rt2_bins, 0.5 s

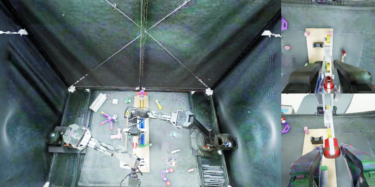R -43 35 152, -87 -3 -49, -3 100 -1, 30. L -151 31 186, 2 -2 -100, -3 100 -2, 21. Camera -208 17 1216, 45 -1 -89, 2 -100 2

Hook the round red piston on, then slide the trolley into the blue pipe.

0 127 127 122 128 128 128 255 128 128 128 128 128 128 255
